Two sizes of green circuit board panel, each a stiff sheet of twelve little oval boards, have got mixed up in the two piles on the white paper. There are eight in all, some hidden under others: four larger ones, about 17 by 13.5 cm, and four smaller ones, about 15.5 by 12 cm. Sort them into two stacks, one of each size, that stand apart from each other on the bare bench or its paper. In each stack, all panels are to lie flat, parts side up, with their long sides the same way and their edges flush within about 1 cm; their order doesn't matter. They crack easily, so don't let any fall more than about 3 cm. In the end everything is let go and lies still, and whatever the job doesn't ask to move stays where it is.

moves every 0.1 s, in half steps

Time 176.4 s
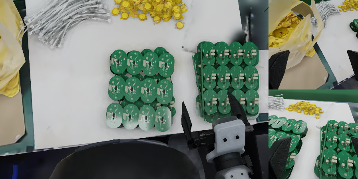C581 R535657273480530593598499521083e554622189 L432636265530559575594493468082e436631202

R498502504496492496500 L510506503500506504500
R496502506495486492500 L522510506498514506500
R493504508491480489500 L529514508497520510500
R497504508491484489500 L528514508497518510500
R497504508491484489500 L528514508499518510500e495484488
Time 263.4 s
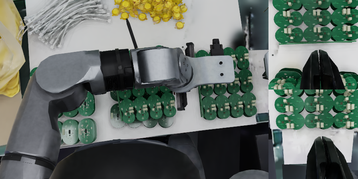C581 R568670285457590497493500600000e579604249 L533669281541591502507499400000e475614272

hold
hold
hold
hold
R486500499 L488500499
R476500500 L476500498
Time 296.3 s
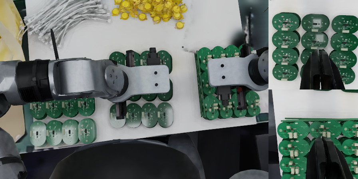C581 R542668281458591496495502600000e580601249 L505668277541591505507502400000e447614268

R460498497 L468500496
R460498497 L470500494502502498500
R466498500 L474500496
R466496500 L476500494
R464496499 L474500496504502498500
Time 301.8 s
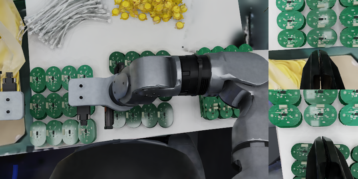C581 R484670272459591497497502600000e541620275 L445668270543589514504513401000e421595231

R484490499 L482504493
R486492501 L487504491
R488490499 L489506491
R490490499 L489506491
R490490499504496502500 L489506491
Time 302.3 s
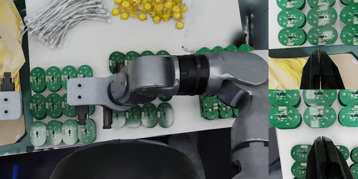C581 R483670273459591497497502600000e540620275 L444668270543589514504513401000e421595231

R488490499504496504500 L489504491
R490492499 L492502493
R494494502 L496502498
R496496504
R498498504
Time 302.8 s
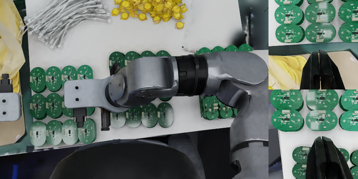C581 R482669272458591497495501600000e539620275 L443668269542590513505512401000e421595230

R498498504
hold
hold
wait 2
R500512500 L500512500
R500522500 L502522500
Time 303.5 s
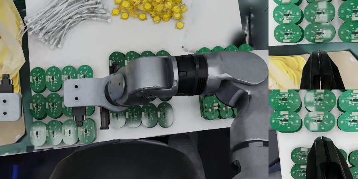C581 R481669273457590498495500600000e539620275 L443670269542590513505512401000e421595231

R500530498 L502526502
R502532496 L500524502
R500526496 L498518502
R500524496 L500516502
R498524494 L502516502
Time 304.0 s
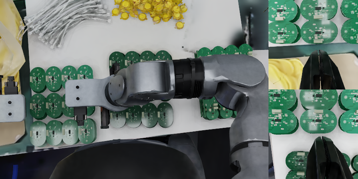C581 R481674273457590498496500600000e539621274 L444675269542590513505512401000e421598233

R498524494 L504516502
R500518494 L502510502
R498512496 L504504502
R494506494 L506502500
R492506493 L512500501
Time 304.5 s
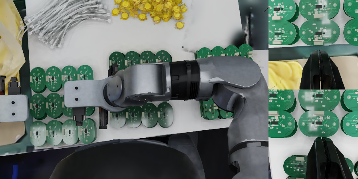C581 R480676273457590498496500600000e538622274 L444676269542590513505512401000e421600234

R490504495 L516500501
R492502497 L516498503
R492502497 L514498503
R490500495 L516496503
R492498495 L516494503
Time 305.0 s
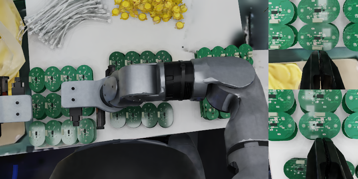C581 R479677273459591498496500600000e536623273 L445677269540591513506511401000e421599234

R492494495 L514494503
R492486495 L514486503
R492478495 L514478503
R493478491 L514476503
R493480491 L514478505
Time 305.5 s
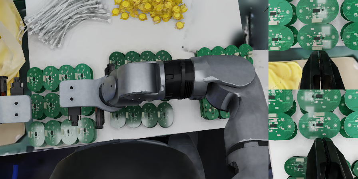C581 R479675273459591499496499600000e536622274 L445675268539591512506511401000e421598233

R492488493 L516484507
R492490493 L516488507
R492494493 L514490507
R492494493 L514492507
R492494493 L514492507
R492494493 L514492507
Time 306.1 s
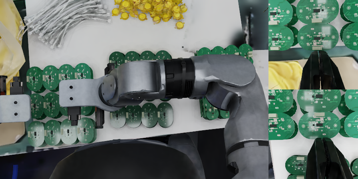C581 R479674273460592499496499600000e536622274 L445674269540591512506511401000e421598233

R492496493 L514492505
R492496495 L512494503
R492496495 L512496501
R492496497 L512496501
R492496497 L510496501
R504498500 L522498504
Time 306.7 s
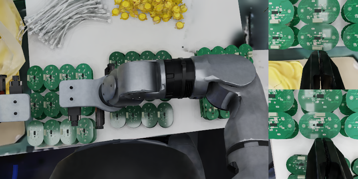C581 R480674273460592498496500600000e537621274 L445674269540591513506512401000e421597233

R518498501500502502500 L534498506
R524498502 L543500509
R526500500 L544502507500504498500
R526500502 L544500507
R526502502 L542500507
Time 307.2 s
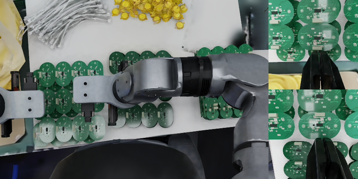C581 R486674275460592499498500600000e543620274 L452674271540591513505512401000e421599235

R526502500498500504500 L542500507500504498500
R518504499 L534500506
R518502499 L534500504
R520504499 L536500507
R526502500 L544500507500504496500
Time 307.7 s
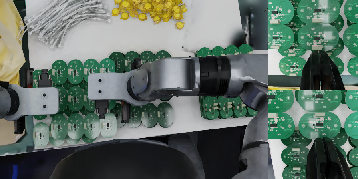C581 R492674276460592499499501600000e549619273 L458674272540591513505512401000e422601237

R526504502 L544500507
R526504502500500502500 L544498507500506498500
R526504502 L542498507
R528504502 L544498507
R518504499 L536498505
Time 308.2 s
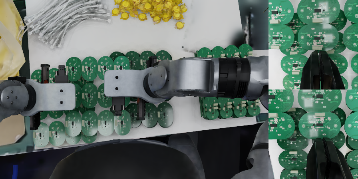C581 R500674277460592499500501600000e556617272 L465674274540591512503512401000e423603242

R518504501 L534498504
R520504501500500504500 L536498505
R528504502 L543498509502506496500
R528504502 L544498507502506496500
R526502502 L543498509502506498500
